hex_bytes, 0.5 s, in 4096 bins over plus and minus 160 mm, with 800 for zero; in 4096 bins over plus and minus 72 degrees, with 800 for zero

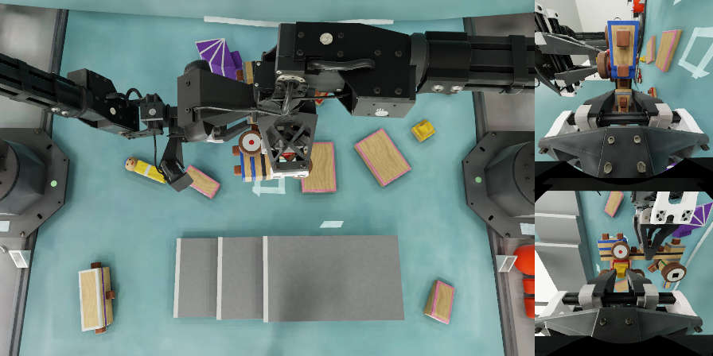R 29 488 167, 1 100 0, -6 0 100, 19. L -10 539 228, 100 0 8, 0 100 -2, 31. Camera 668, 1 98 21, 100 -1 0

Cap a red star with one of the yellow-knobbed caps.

8077FB7FB7FF806800FFF7EC8077FF7F5802804FF6
